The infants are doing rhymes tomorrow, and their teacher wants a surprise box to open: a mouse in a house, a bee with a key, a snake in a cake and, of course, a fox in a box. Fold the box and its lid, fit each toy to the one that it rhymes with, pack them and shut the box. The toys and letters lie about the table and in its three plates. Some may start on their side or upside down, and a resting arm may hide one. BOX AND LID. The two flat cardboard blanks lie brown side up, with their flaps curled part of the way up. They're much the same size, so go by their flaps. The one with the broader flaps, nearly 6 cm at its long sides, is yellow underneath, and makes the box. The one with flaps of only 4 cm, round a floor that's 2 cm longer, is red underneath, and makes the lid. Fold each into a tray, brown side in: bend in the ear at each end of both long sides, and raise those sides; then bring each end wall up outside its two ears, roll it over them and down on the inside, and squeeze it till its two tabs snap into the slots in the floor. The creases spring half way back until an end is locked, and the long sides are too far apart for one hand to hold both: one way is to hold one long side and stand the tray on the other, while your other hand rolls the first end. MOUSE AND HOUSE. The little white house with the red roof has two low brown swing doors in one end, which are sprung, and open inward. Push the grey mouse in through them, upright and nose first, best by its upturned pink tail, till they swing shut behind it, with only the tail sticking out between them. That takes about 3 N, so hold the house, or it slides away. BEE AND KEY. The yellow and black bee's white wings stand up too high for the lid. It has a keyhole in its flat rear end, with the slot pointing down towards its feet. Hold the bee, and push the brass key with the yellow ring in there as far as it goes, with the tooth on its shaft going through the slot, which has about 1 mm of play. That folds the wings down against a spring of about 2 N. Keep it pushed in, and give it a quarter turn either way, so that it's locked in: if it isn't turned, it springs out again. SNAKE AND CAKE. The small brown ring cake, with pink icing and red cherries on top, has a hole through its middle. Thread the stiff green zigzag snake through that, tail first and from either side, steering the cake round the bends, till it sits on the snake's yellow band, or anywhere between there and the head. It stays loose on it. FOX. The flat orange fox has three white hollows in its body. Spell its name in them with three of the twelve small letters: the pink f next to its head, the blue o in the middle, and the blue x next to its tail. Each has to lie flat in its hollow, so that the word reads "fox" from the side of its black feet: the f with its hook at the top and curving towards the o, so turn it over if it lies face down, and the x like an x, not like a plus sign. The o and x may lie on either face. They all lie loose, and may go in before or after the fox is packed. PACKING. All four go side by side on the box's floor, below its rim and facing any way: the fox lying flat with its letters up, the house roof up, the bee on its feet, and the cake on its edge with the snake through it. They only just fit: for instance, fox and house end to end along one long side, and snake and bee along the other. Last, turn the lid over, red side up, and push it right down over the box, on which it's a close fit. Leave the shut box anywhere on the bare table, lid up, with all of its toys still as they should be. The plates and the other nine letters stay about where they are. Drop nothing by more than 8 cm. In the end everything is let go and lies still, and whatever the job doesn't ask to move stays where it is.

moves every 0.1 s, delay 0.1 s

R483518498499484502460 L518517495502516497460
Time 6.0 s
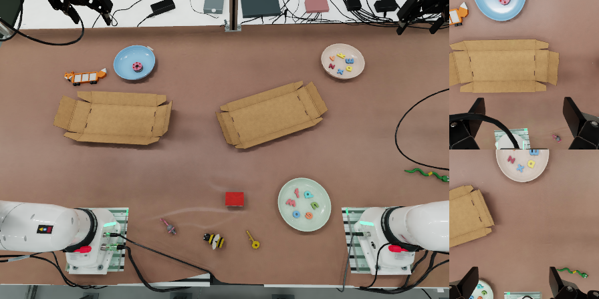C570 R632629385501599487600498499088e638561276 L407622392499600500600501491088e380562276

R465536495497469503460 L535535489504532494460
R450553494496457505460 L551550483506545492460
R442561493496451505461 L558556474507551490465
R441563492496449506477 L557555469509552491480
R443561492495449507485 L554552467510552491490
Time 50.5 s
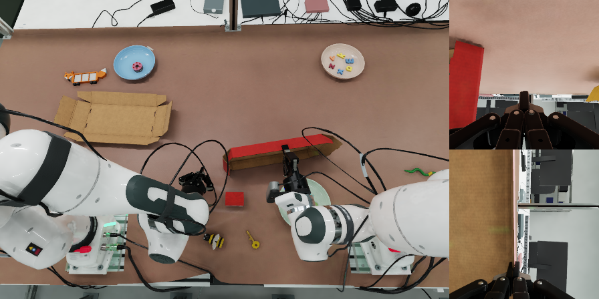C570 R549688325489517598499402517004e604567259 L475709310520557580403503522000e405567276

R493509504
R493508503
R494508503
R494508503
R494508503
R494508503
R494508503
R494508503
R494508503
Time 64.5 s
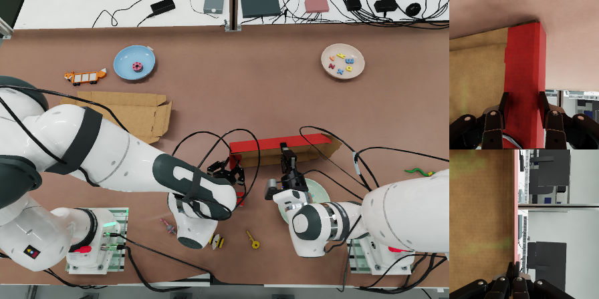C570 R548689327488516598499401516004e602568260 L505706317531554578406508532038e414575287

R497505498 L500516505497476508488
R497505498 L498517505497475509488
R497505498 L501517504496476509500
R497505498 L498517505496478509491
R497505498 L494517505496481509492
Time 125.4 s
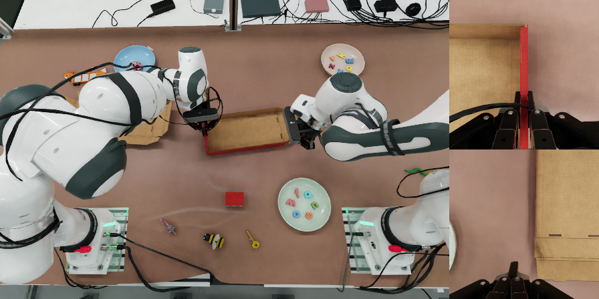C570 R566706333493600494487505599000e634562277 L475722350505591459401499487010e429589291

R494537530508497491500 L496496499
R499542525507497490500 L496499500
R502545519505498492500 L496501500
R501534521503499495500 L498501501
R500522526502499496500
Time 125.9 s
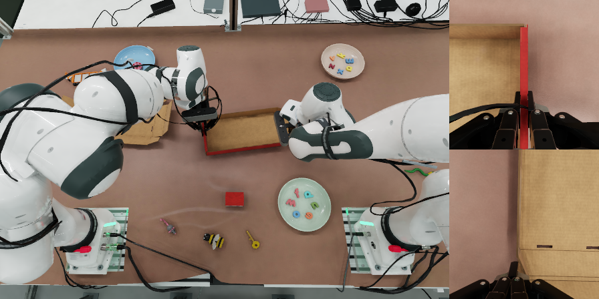C570 R563720339497600499485501599000e605567271 L474721349505591458401499486010e428588290

R496511529501500497500
R492506529
R489505526
R488507524
R491490525499499497500
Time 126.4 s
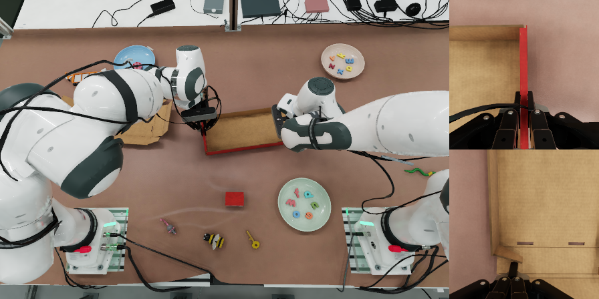C570 R562721349498600501485498599000e598571274 L474721349505591458401499486010e428588291

R495473526499499497500
R496475534499498497500
R497482540498500497500
R497492543498500497500
R500501533498499495500
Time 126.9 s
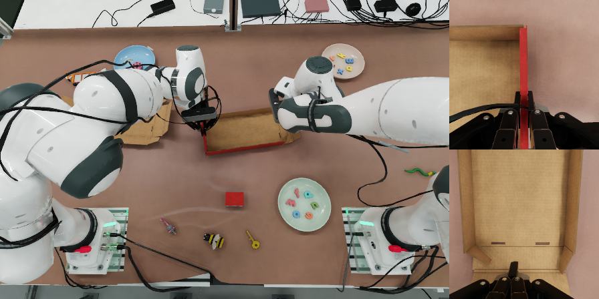C570 R559714360496600501485498599000e598572276 L474721349505591458401499486010e428588291

R499509535499498494500
R497513538499498494500
R494514543499498494500
R496514534499499495500
R495518535498499495500
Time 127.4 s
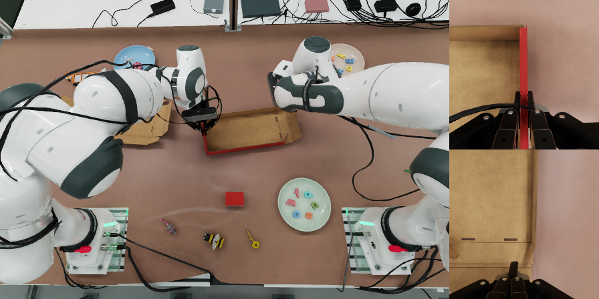C570 R558711376497600502485498599000e595577283 L474721349505591458401499486010e428588291

R493522536498499496500
R492523538498499497500
R494535527498499497500
R496547513497499496500
R498542494497499496500
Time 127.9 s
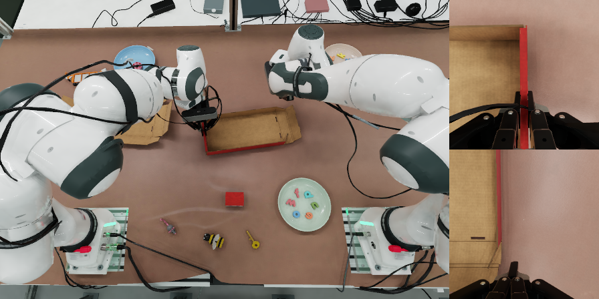C570 R557714389497600502485497599000e590584291 L474721349505591458401499486010e428588291

R498533483498499497500
R497521477
R498512473
R498509469
R497506465
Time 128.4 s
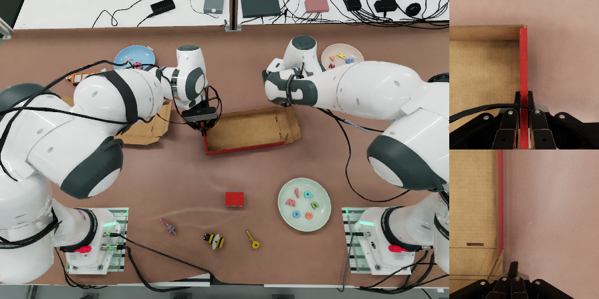C570 R557723386499600501484499599000e588587292 L474721349505591458401499486010e428588291

R501486467498503499500
R505467470497507500500
R511468475494514502500
R514476475491519503500
R518488477489522503500
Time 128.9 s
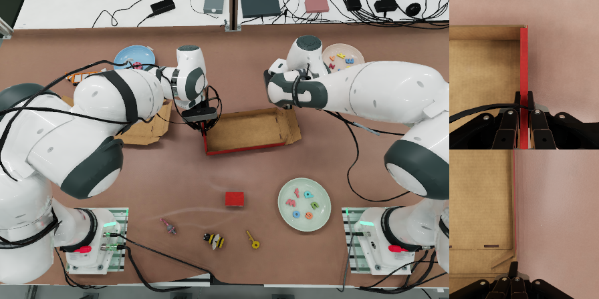C570 R556716380496600500491500600000e591581288 L474721349505591458401499486010e428588291

R519499480489525503500
R518504483488526504500
R516505484488526504500
R515504484488526504500
R513502484488526505500
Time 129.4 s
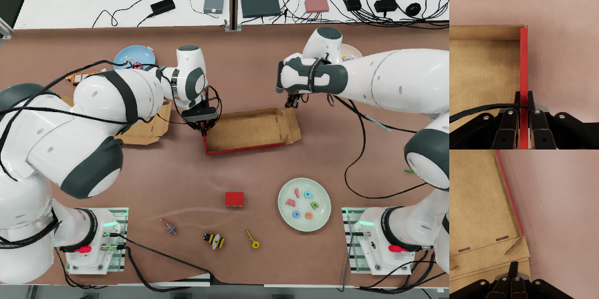C570 R562713377487599491520511597000e597577289 L474721349505591458401499486010e428588291

R512501483488526505500
R512500483488526505500
R512500483488526505500
R512500483488526505500
R512500483488526506500
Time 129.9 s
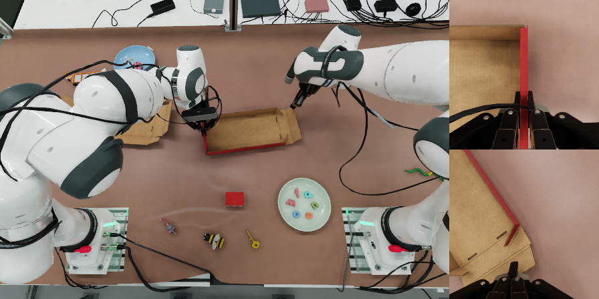C570 R567713376475596486548524584000e601576291 L474721349505591458401499486010e428588291

R512500482487526506500
R512499482487526506500
R511499483487526506500
R511498483487526506500
R511498483487526506500
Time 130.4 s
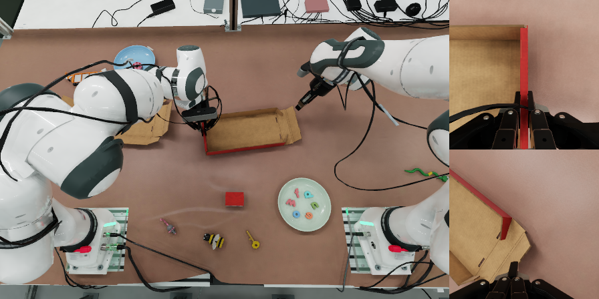C570 R572712374462591486569538562000e606574292 L474721349505591458401499486010e428588291

R511498483487526506500
R511498483487526506500
R511499483487526506500
R510501484487526506500
R505512485489520505500
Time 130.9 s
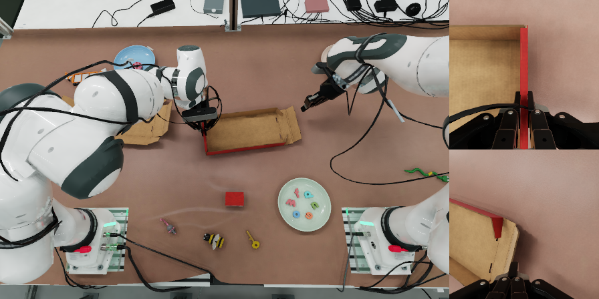C570 R577712372451586490580550532000e611572293 L474721349505591458401499486010e428588291

R501521486491515504500
R498527487493510502500
R497525489494505500500
R497527491495502499500
R497527493497500498500
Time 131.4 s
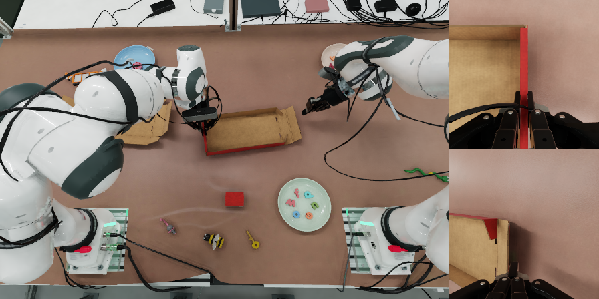C570 R577715370444583493581556515000e612573294 L474721349505591458401499486010e428588291

R497527495497500499500
R498525497
R498524498
R498523499
R497522499
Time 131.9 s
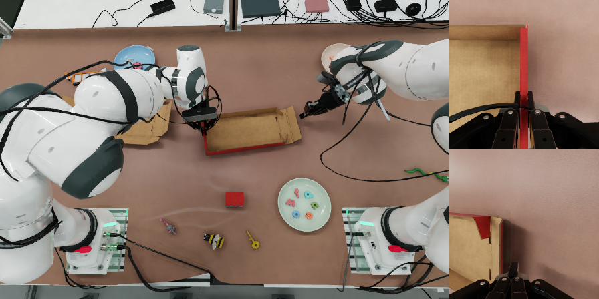C570 R577720368444582493581557513000e609575296 L474721350505591458401499486010e428588291

R497522499
R498520499
R499517499
R499514499
R499513498
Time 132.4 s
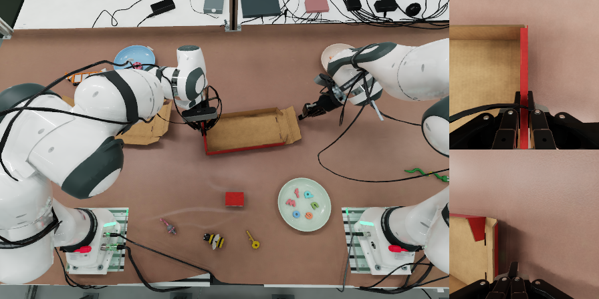C570 R576723368444582492581556513000e607577298 L474721350505591458401499486010e428588291

R499512498
R499512498
R499511498
R499508499
R499505499
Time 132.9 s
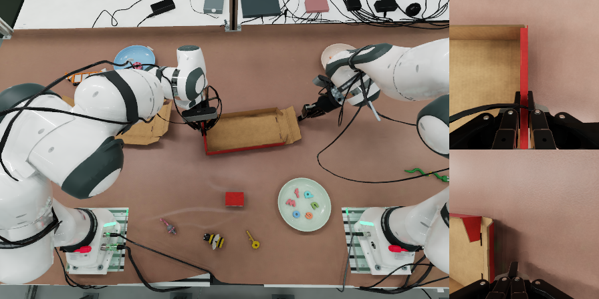C570 R576725368445583492582556513000e606578299 L474721350505591458401499486010e428588291

hold
R500498500
R500496500
R500496500
R500497499
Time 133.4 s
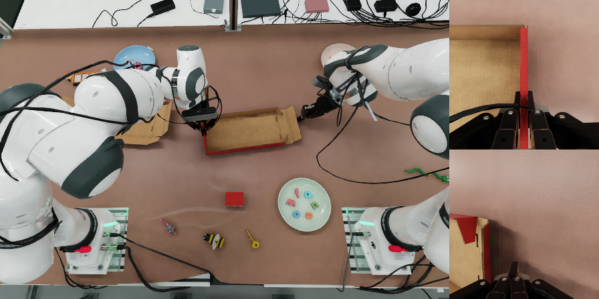C570 R576727368445583491582556513000e605579300 L474721350505591458401499486010e428588291

R500497498
R500497498
R500497498
R500497498
R500497498
R490498496
R480498494
R472499492500500501500
R467499492
R471495494500501501500
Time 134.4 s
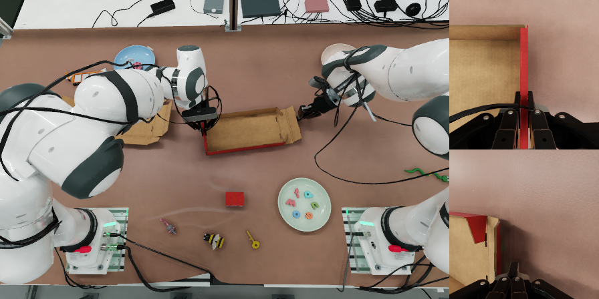C570 R571726367443582490580558514000e605579299 L474721350505591458401499486010e428588291

R476491497500501501500
R480487499500502502500
R481484500500502503500
R484485499499502504523
R487488498499502505523
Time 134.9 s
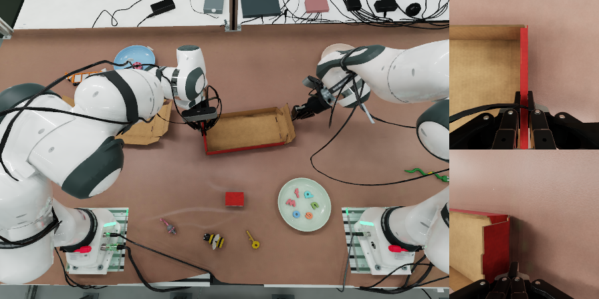C570 R564722366440579490578561514001e605578297 L474721350505591458401499486010e428588291

R490494497498501504540
R493499496499501503530
R489501496499501501517
R484501495500501499500
R480501495
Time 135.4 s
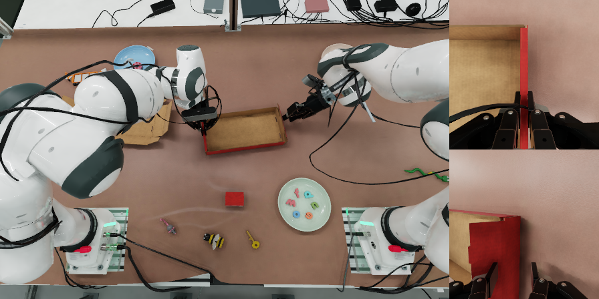C570 R561720366437577490576564513043e606577297 L474721350505591458401499486010e428588291

R478502495500500496500
R478502496501501490495
R480502497502501484495
R481502496503500480495
R481501496504500478500
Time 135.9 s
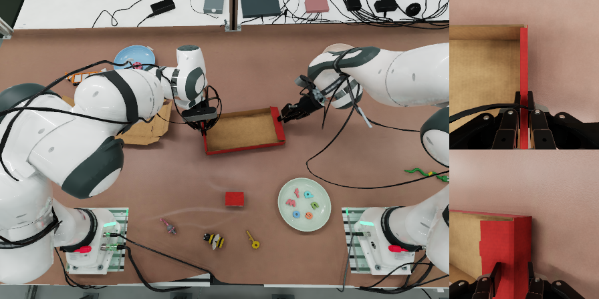C570 R555720364443581490580558513037e604576294 L474721350505591458401499486010e428588291

R486505497505500476495
R493508499505500474495
R496511500505500473495
R495512500505500472500
R496513502505500474492
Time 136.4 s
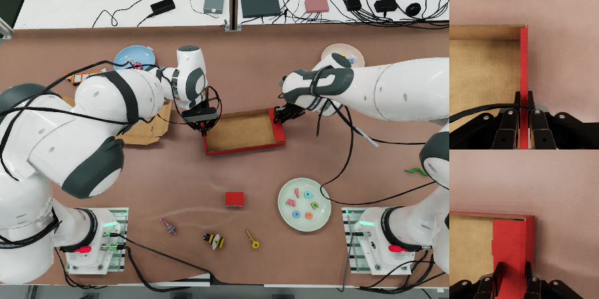C570 R552720363466594493593535514032e600575288 L474721349505591458401499486010e428588291

R496514505506499477492
R497514506506499479493
R496514506505499480500
R497515506504499485494
R498516506503499489494
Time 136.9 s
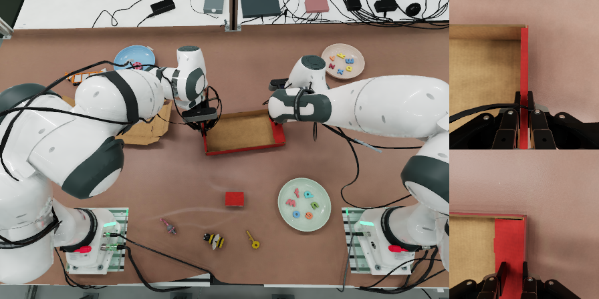C570 R553721362491600497598509515024e592578282 L474721349505591458401498486010e428588291

R499515506503499493494
R497514505502499494500
R497513504502499495500
R496512503502499496500
R496511503502499496500
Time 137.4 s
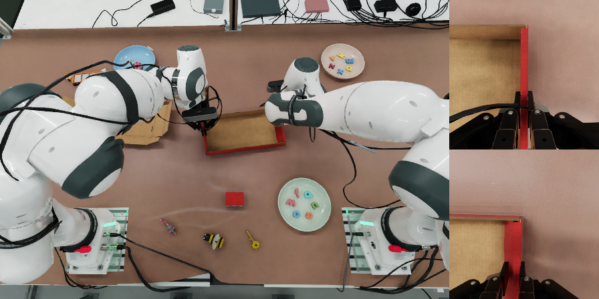C570 R554724363497600498599503515018e589580281 L474721350505591458401499486010e428588291

R495510503502499496500
R495510503502499496500
R495510503502499496500
R495510503502499496500
R495509503502499496500
R496507502502500497500
